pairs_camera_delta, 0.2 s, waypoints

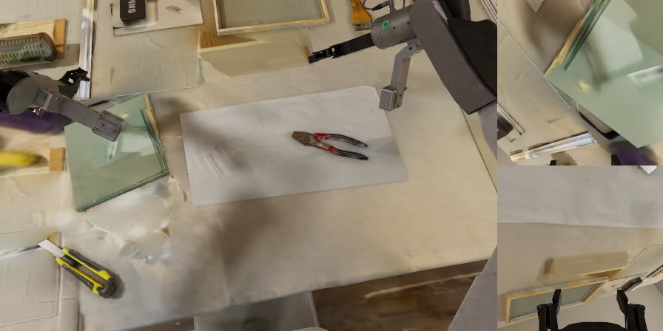R 174 -247 717, -53 -3 85, -81 31 -50, 70. L -379 -157 707, -9 -18 98, -48 87 11, 70. Camera 700, -1 -37 -93

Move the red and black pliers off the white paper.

R: position x=+10 y=+41 z=-5 rotation rx=+3.8 ry=+0.2 rz=-11.4 | L: position x=-9 y=+22 z=-1 rotation rx=-3.7 ry=-2.3 rz=+7.9
